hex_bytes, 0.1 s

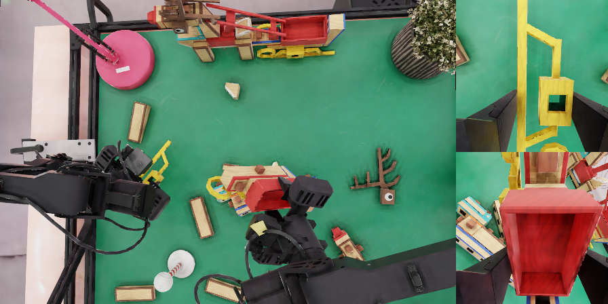R 3 626 -44, -31 72 62, 44 -47 77, 52. L -283 753 -20, 19 97 13, 76 -7 -64, 45. Camera 822, -13 99 5, 99 13 0

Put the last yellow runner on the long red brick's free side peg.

7F78027E87FC7F968886289C91F7AC70C79E7B6A17
